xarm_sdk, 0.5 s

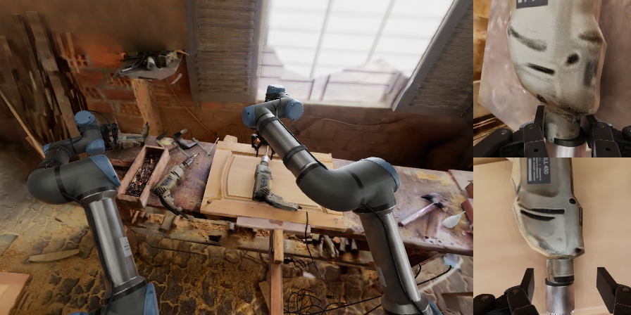R 715 -137 177, -29 7 -95, 23 97 0, 61. L 905 688 30, 42 7 -91, -87 -25 -42, 37. Camera -111 2 995, 70 -1 -71, 2 -100 3
right.set_servo_cartesian([714.8, -136.9, 177.3, -179.8, -17.5, 166.7])
right.set_gripper_position(596)
left.set_servo_cartesian([904.7, 687.9, 30.2, -155.2, -2.4, -74.8])
left.set_gripper_position(354)

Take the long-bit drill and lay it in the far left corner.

right.set_servo_cartesian([714.8, -136.9, 177.3, -179.8, -17.5, 166.6])
right.set_gripper_position(597)
left.set_servo_cartesian([902.9, 685.1, 22.8, -155.8, -2.5, -74.8])
left.set_gripper_position(57)
